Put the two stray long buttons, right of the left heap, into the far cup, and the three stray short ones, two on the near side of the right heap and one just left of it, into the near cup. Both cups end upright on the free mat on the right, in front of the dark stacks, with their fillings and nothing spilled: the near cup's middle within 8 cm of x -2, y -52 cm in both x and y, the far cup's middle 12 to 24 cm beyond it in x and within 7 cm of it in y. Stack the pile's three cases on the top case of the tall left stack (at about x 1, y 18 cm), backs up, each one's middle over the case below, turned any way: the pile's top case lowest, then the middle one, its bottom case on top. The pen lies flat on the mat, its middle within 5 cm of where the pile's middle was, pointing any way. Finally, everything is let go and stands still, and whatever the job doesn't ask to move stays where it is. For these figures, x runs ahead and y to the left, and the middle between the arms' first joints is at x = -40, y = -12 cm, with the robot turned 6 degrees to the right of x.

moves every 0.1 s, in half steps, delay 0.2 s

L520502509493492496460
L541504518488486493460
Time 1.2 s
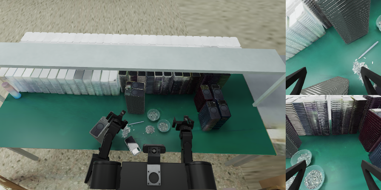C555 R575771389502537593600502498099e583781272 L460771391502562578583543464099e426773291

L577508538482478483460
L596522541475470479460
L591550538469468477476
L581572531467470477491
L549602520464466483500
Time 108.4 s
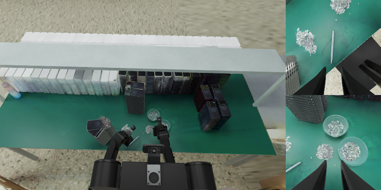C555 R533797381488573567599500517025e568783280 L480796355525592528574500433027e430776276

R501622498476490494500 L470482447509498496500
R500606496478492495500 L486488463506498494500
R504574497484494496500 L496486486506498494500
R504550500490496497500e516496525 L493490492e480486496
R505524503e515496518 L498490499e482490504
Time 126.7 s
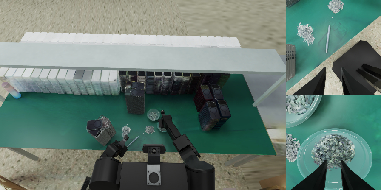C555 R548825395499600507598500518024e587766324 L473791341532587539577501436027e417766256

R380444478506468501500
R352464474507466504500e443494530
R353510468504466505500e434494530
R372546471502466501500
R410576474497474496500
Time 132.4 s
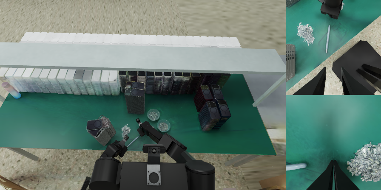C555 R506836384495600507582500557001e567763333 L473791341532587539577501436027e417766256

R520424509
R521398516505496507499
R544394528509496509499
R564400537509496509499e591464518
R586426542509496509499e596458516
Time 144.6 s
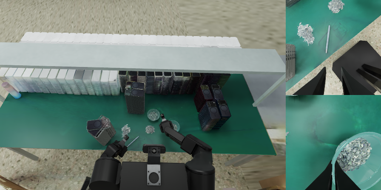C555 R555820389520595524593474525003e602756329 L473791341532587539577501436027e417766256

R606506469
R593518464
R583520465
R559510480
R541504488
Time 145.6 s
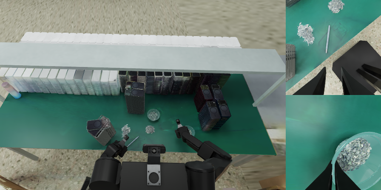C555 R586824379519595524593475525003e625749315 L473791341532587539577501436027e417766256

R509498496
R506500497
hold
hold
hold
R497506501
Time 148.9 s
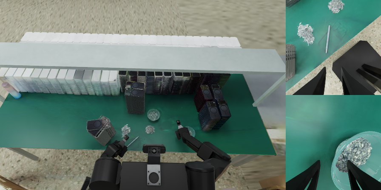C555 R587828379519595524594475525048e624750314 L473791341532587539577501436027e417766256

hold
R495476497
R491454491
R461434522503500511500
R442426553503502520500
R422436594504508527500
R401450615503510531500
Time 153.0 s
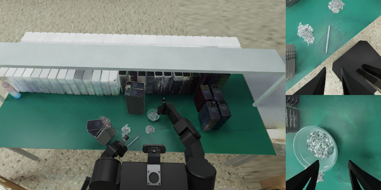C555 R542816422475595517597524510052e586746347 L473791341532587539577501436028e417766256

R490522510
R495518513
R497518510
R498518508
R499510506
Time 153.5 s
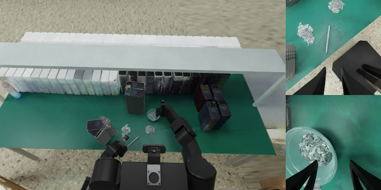C555 R541826422475595516597524509056e579745350 L473791341532587539577501436028e417766256

R502500505
R501494507
R498494508
R498494508
R498492508
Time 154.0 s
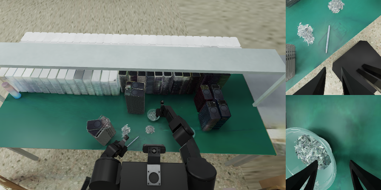C555 R541828422475596515597524508056e575743351 L473791341532587539577501436028e417766256

R495490509
R493490508
R493490508
R493490508
R495492509
R495492509
R495490509
R493490508500498500460
R493490508500498500460
R495492509501500498460
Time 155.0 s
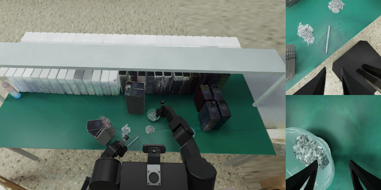C555 R541829422475596515597524508050e575743351 L473791341532587539577501436028e417766256

R496492507503500499476
R496492507501500498495
R497494505
R495494504
R498496504
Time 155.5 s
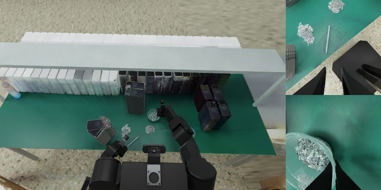C555 R541828423475596515597524508004e574743352 L473791341532587539577501436028e417766256

R500496504
R500496504
R498496504
R498496504
R512482502500500500496
R527466501500502500496
R557460504506508501496
R585466499506514501496
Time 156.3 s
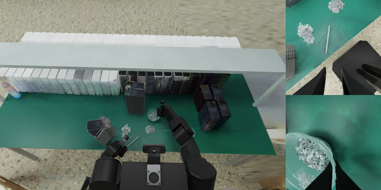C555 R542826423476596514597523507004e577743351 L473791341532587539577501436028e417766256

R592472493504514502496
R591476495504514502496
R590480499504512502496
R593484496504512502496
R601492494502514501496
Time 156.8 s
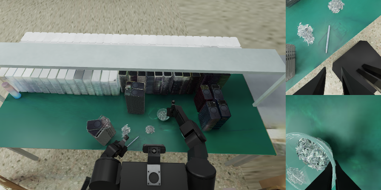C555 R564822420479596518597522495004e596747342 L473791341532587539577501436028e417766256

R603498490502514501496
R602504492502516501497
R602510492500516500497
R596516491497516501496
R595520488497518501497e516496491
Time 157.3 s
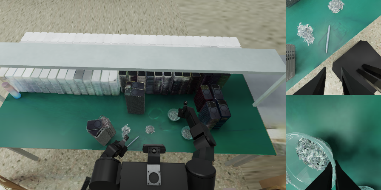C555 R587821418480595522596524485004e608746336 L473791341532587539577501436028e417766256

R572514494498514499497e510498494
R549508497498510499497
R523506499
R513500500
R505494507
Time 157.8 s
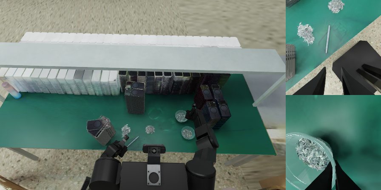C555 R602825415481596522594524475004e611745334 L473791341532587539577501436028e417766256

R504492509
R505492507
R504492509
R502492508
R502492508
R504492509
R505492507
R502492508
R502492508
R505492507
R505500507
R505508507
R505514507
R501514507
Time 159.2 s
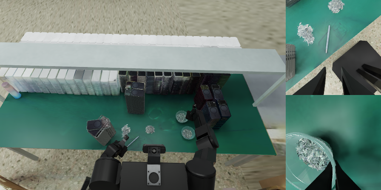C555 R603826415481596522594524475004e611745335 L473791341532587539577501436028e417766256

R492506511
R491502509
R492502507
R489500508
R492500507
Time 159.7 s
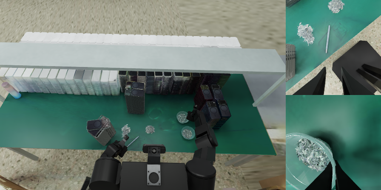C555 R605828415481596523593524474004e610744336 L473791341532587539577501436028e417766256

R490500506
R492500507
R490500506
R492500507
R490500506
R490500506
R490500506
R490500506
R490500506501498498540
R490500506500500500540
R491500504500498500538
R496498503500500500518
R501498503500500500506
hold
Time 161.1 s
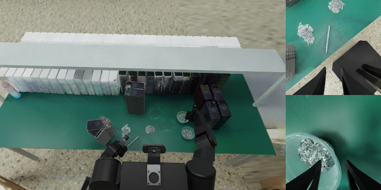C555 R604829416481595523594524474044e609744337 L473791341532587539577501436028e417766256

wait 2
R506478497
R509458491
R502418492510498494500
R500400484515500490500
R474376481523494487500
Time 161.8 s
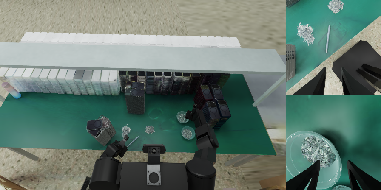C555 R605824415483596522594522473049e612745333 L473791341532587539577501436028e417766256

R457360483527492483500
R437360470532494479500
R427370451534494475500
R401410426530492478500e507532445
R386444408528492479500e490542451
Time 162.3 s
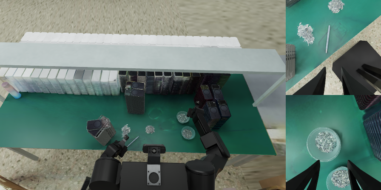C555 R602798409500593537595512470049e624746319 L473791341532587539577501436028e417766256

R387482411520492488500
R394498426513488493500
R431498451509494496500
R455500466505496498500
R474502481
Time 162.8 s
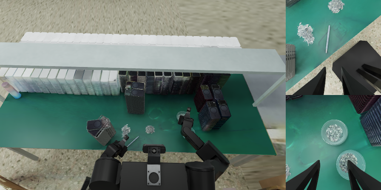C555 R584788392516582554596500472049e623753311 L473791341532587539577501436028e417766256

R483502489
R490502493
R490502493
R490502493
R490502493
R490502493
R490502493
R492502493
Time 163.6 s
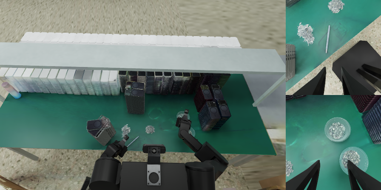C555 R581788390516581556596500473049e622754310 L473791341532587539577501436028e417766256

R495500497
hold
hold
hold
hold
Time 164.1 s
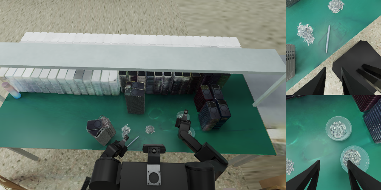C555 R580788389515581556596500473049e621755310 L473791341532587539577501436028e417766256

hold
hold
hold
hold
hold
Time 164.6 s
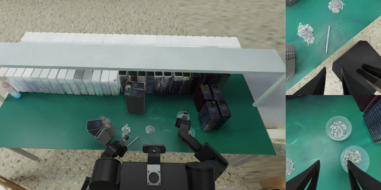C555 R580788389515581556596500473049e621755310 L473791341532587539577501436028e417766256

hold
hold
hold
hold
hold
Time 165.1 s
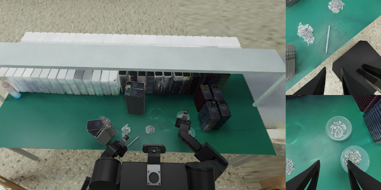C555 R580788389515581556596500473049e621755310 L473791341532587539577501436028e417766256

done
